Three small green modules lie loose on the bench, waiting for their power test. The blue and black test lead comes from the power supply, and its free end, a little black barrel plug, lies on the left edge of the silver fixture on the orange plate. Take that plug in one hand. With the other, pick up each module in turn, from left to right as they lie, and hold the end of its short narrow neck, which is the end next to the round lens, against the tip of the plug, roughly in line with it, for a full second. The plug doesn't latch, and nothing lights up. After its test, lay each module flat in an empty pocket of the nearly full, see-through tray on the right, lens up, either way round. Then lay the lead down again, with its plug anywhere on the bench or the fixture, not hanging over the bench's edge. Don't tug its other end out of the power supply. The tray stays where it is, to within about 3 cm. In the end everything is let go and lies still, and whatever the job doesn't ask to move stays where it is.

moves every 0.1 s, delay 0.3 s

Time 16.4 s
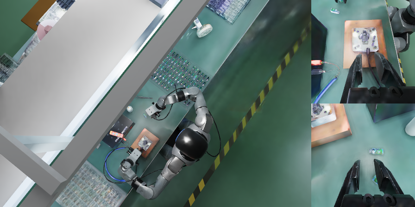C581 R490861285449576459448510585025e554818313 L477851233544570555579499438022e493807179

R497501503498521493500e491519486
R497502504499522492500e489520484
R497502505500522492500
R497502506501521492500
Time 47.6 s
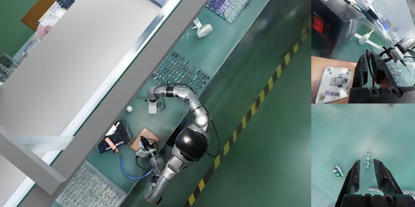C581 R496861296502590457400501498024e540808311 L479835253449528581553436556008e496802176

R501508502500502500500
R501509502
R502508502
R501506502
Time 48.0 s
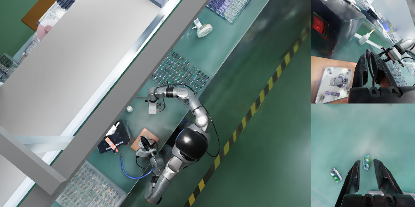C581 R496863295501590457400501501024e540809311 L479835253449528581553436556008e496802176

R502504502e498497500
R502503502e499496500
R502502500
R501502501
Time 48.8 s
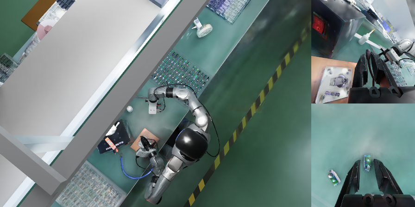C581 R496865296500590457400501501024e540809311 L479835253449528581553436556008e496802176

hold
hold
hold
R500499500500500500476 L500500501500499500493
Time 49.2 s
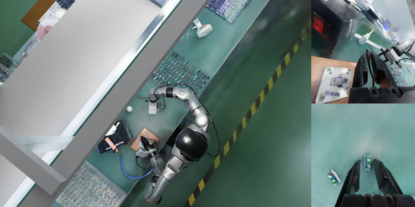C581 R496866296501590457400501501024e540809311 L479835253449528581553436556008e496802176

R500499500500500500476 L500500503
R500499500500500500488 L501499504500499501493
R500500500500501500489 L501499505500498501493
R499490502497505499489 L502498505
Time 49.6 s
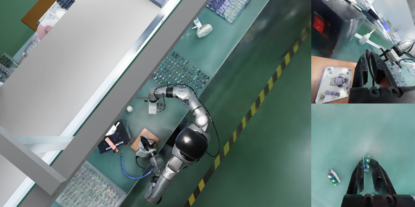C581 R496866296500590457400501502012e540809311 L479835253448529580552436557008e497804176

R499481503494510497490 L502498505
R496476499490513497490 L502498504500499501493
R494477494489515497490 L502498505
R492480489488516496490 L502497505501498500493
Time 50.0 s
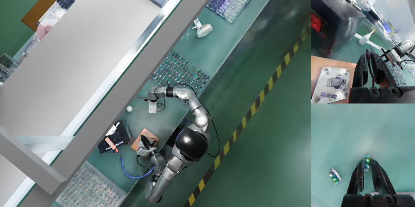C581 R496863297499589455400503508012e540808311 L480836254446529579551436558008e497808177

R490482486487517496490 L502498505
R489483485487518496490 L503499505
R488483485487518496490 L503500504500499499493
R488483485487518496490 L503499504500498499493
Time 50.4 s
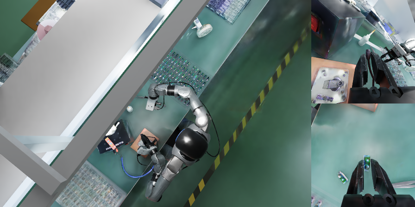C581 R494856295494583445404510526012e542806312 L480835256444527578550436558008e497811177

R488483485487518497490 L503499504
R488483484487518497490 L504499504500498500493
R489483484487518496490 L504500504
R489483484487518496490 L503499505
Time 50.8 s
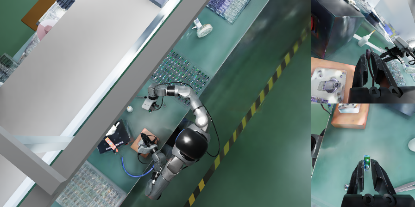C581 R490851290484575436413520545012e542805313 L480835258443527577549436559008e496815179

R490484485487518496490 L502499504500499500493
R490484485487518496490 L502499504
R489483485487517496490 L502499505500498500493
R489482485487517496490 L502499505
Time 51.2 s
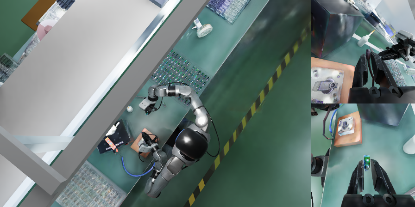C581 R486846286473567431426532560012e543805313 L481835259441528576548436560008e495819181

R489482485487518496490 L502499504500498500493
R490482483486517496490 L502500503
R490481483486517497490 L502499504500498500493e496507509
R489481483486517497490 L501499505e495507510
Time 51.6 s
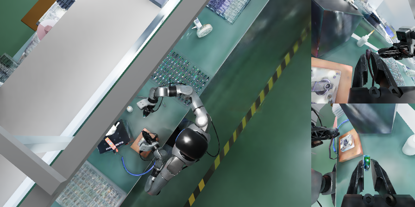C581 R482841281459558430446546570012e544806313 L481835261440528575546436561008e495822183

R489481482487517497490 L501500504500498500493
R488482481487516497490 L502502503
R489483480486516497490 L502500504500498501493
R489485480487516498490 L501499504
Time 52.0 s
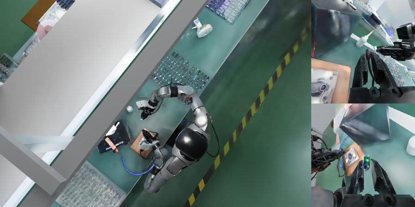C581 R478837277447552432463558573012e545810313 L481835262438528573545436562008e495825186

R490486482489514499490 L501499503
R491487485491512500490e497524486 L501500502500499500493
R494490491494507500490e496521487 L501499502
R496490493495505501490 L500499502e496501506
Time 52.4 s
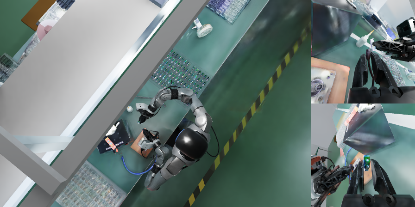C581 R474834270436546438482569570012e544817310 L482835263437528572544436563008e495828188

R496491497497506501490 L500499502
R496493493495506500490
R496492492495505501490 L501500501
R497493495496505500490 L501499502500499500493
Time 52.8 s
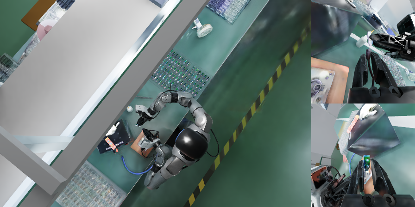C581 R473833268432544441488573568012e543822306 L482835264436528572544436563008e494828189

R498493494496505500490e496515483 L501499502
R499493492496503501490 L501499502
R500495498
R501497499
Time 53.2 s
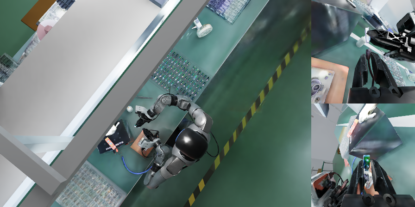C581 R471831266429541443494577564012e542827302 L482835264436528571543436564008e494829190

R501498498
R501498497
R501498497
R501499498
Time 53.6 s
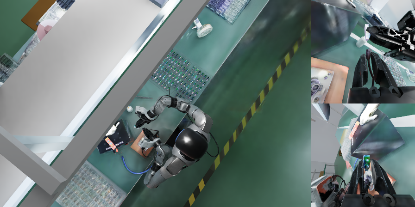C581 R471831266428541444495577563012e542828300 L482835265436528571543436564008e494829190

hold
hold
hold
hold
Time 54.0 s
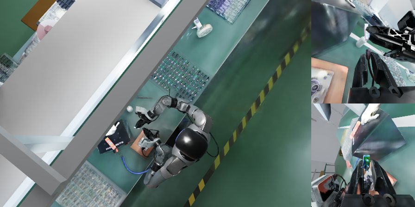C581 R471830265428540444494577563012e542829299 L482835265436528571543436564008e494829190

R503502500
R506504501
R506503501
R506502502e501507493
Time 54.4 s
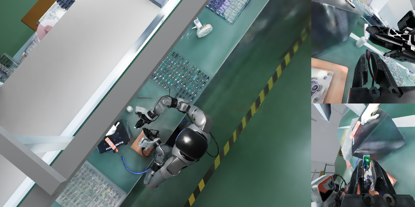C581 R472831265428540444494577563012e542829299 L482835265436528571543436564008e494829190

R506502501e500508490
R506503502
R506504502
R507503499
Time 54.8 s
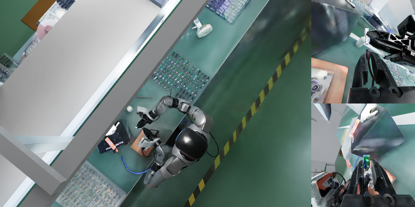C581 R473831265428539443493578562012e544831298 L482835265436528571543436564008e494829190

R505502498
R503501498e499503494
R502500498e497502494
hold
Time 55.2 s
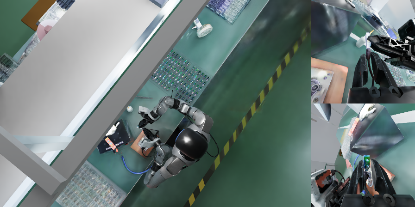C581 R475832266427540445494577564012e544833296 L482835265436528571543436564008e494829190

R501503501
R501503500
R501503499
R501503499
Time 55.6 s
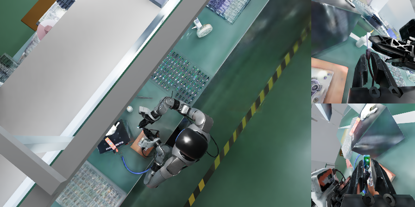C581 R475832266427539444493577563012e544834295 L482835265436528571543436564008e494829190

R500502499
hold
hold
hold
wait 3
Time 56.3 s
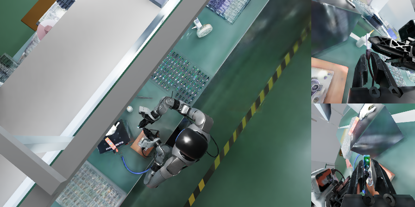C581 R475832266427540444494577563012e544834295 L482835265436528571543437564008e494829190

hold
hold
R501500499
R502500499
hold
R502499499
R501499498
R501499498
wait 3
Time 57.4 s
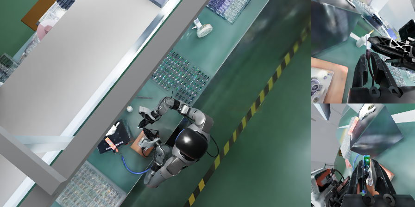C581 R476832266427540445494577564012e544834295 L482835265436528571543436564008e494829190

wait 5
R497499505501499502490
R494498509502499503490
R494498515504498504490
R494499521505499505490
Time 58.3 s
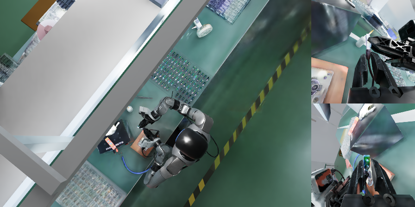C581 R476832266427539443492577563012e544833296 L482835265436528572543436564008e494829190

R497501528507499505490 L500501498497504506493
R500501530508499504490 L500502497494508512493
R505502533510498504490 L501503496492512517493
R508502533510496504490 L503504497491513517493
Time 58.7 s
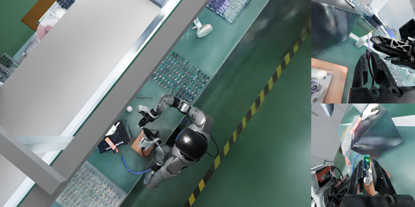C581 R476832269429538441484573566012e545831299 L482835265436527572545437563008e494828189

R510504534511496504490 L503504497491513516493
R510504533512495504490 L503504497491513516493
R511507531513495504490 L503505496490513516493
R511506531513495505490 L503506496490513517493
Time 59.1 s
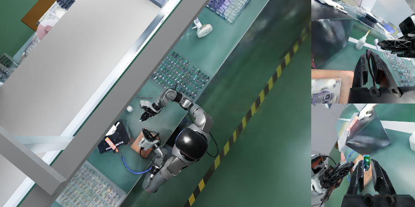C581 R481834280433542439475564572012e549826306 L482834263443520579568457560008e492819184

R511506529513495505490e519482516 L503506496490513517493
R513507529514495504490 L502506496490513517493
R513508528514494504490 L502507495490513516493
R513507529514494504490 L501506495490512517493
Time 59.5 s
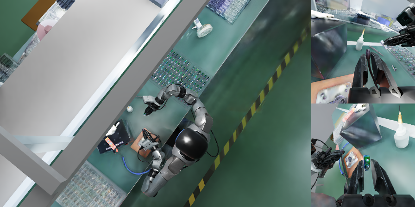C581 R487837288438549439467554577012e555820312 L482834262452517586583479551008e492811182

R514508530514494503490 L501506496491512517493
R515508530515493503490 L501505496491513517493
R515508530515493503490 L500505495490513517493
R516508531516493502490 L499504495490512518493
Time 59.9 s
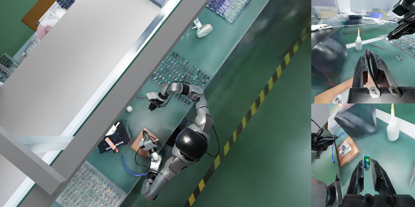C581 R493841294443555439459545579012e560816315 L483835261461517590592499540008e492805180

R516508531516493501490 L499504495491512518493
R517508531516493501490 L499504495491512518493
R517508530515493501490 L498504494491512518493
R518507530516492501490 L498504495491511518493
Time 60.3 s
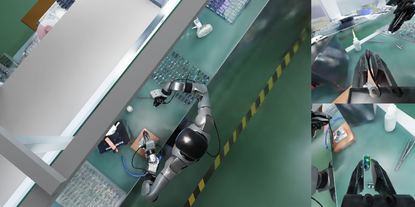C581 R501845302452565441448533579012e565811317 L484836260474520594595525521008e493799180

R518507530516492501490 L497504495491511518493
R519507530516492500490 L497504494491511518493
R519507530515492500490 L496504494490511519493
R519507530516491499490 L496504494490511519493
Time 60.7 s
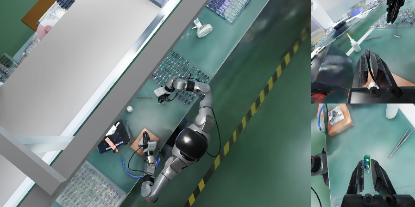C581 R508849307459573445440524576012e568809318 L485837259483523596590543506008e493796180

R519508530516491499490 L496504494491511519493
R519509529516491499490 L495504494491511518493
R518509529515491500490 L495504494491510517493
R515508527513492500490 L494502495492508515493
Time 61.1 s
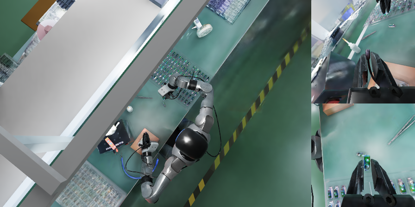C581 R516853314469582451430516570012e571807318 L486838258493531595576563485008e494792180

R512506525512494501490 L494502495494506513493
R507502520509498501490 L493502496496503508493
R505501518508498502490 L493502497497502507493
R504500519508499502490 L493501497497501506493
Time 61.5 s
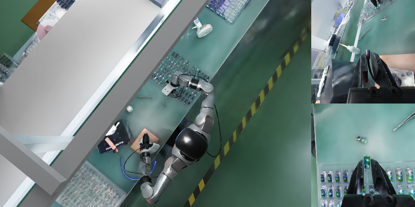C581 R521857319475586456424510564012e573807317 L486838256499537593562573471008e494790180

R505501519508498502490 L493500497497502506493
R505501518508499501490 L493501497497501506493
R504500518508499501490 L493500497497501505493
R504500517507499501490 L493500497497500505493
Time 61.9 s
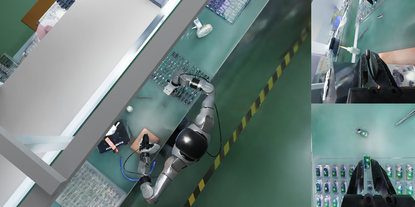C581 R523858321476588458421508561012e573807317 L486839256501540592557575467008e495790180

R504500518507499502490e501492501 L493500497497500505493
R503500516506500502490e501492501 L493500498498500504493
R501498512505501502490 L493500498499499503493
R500497510504501502490 L493500499
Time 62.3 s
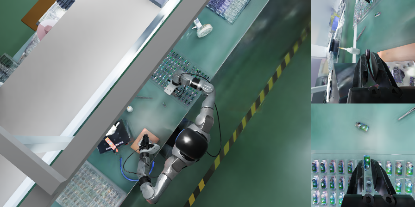C581 R524860324478590462419505559012e573807317 L486839256503542591551577462008e495789180

R499495511504501502490 L493500499
R498494510503501502490 L493499499
R498494510503502502490 L494499499
R499495509503502502490 L496499499
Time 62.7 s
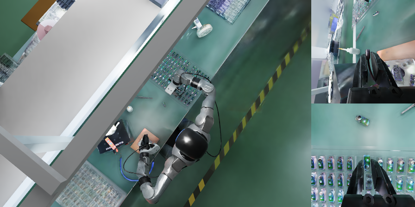C581 R525861324478590462419505558012e573806318 L486839255503543590549578461008e495789180

R499497506 L497500500
R500498504
hold
hold
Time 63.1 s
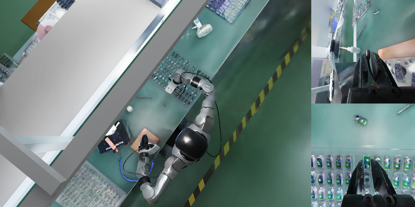C581 R524859326476590464420502559012e573805318 L485839255501543590549578462008e495789180

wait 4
R500503500
R500506500
R500508500
R499508499
R500509499
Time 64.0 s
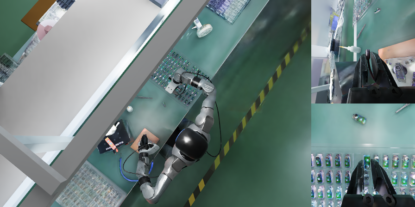C581 R525860327475591465420501560012e573806318 L484839255501543590549578462008e495789180

R500509498
R501506498
R501504498
R500503498
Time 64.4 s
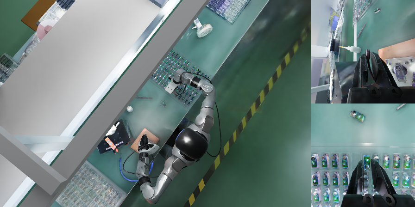C581 R524862327475590465420501560012e573807317 L484839255501543590549578462008e495789180

R500502498
R500502498
R500502498
hold
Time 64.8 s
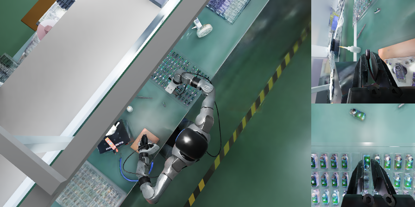C581 R525863327475590465420501560012e573807317 L484839255501543590549578462008e495789180

hold
hold
hold
hold
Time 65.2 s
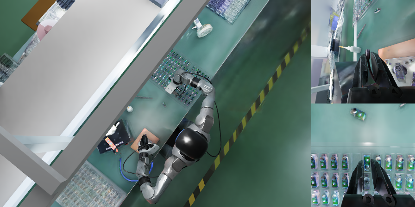C581 R525863327476590465420502560012e573807317 L484839255501543590549578462008e495789180

R500500500500500500514
R500499500500500500514
R500500500500500500510
hold
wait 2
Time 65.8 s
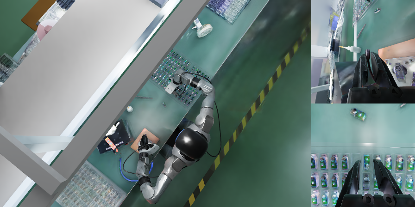C581 R525863327476590465420502560024e573807317 L484839255501543590549578462008e495789180

R496490501502499505500
R492481501505498509500
R487478497507493512500
R482480492506489513500
R483485489507484511500
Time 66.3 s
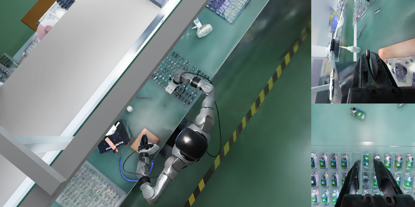C581 R524860328472591469419495558024e574806317 L484839255501543590549578462008e495789180

R485487489509482509500
R486489488509479506500
R487491487508479503500
R491496485507478500500
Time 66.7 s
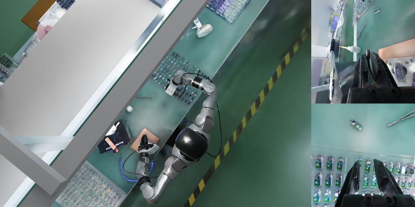C581 R518855324466589470411480542024e574805318 L484839255501543590549578462008e495789180

R495500484506478497500
R497503483504478494500
R498505484503479492500
R501508486502480491500
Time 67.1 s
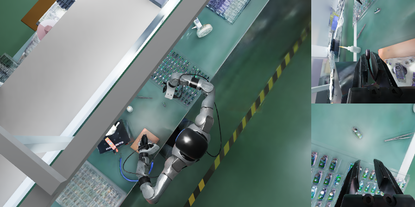C581 R514853319474591469404477515024e569805318 L484839255501543590549578462008e495789180

R502509486501480490500
R503509486499480489500
R504509487499480489500
R504508488498481489500e474498496
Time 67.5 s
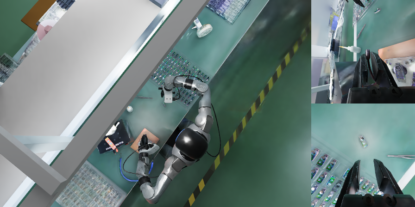C581 R514855313492594466401487489024e561807318 L484839255501543590549578462008e495789180

R504507489498484490500e476495496
R504506490497488492500
R504507491497490495500
R500505493498491498500
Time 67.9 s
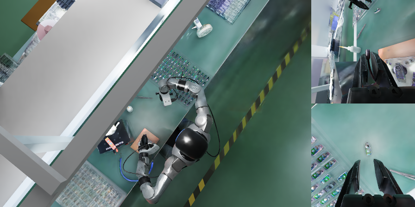C581 R514857309508594466405497469024e554808317 L484839255501543590549578462008e495789180

R498503494499491500500
R497503494500491500500e488493497
R497503494500491500500e488492497
R499503494499494499500
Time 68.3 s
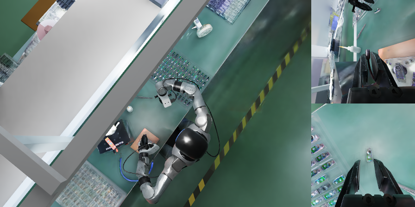C581 R514860307517592465409500458024e549808315 L484839255501543590549578462008e495789180

R501503495499497499500
R499500498
R498499498
R499499499
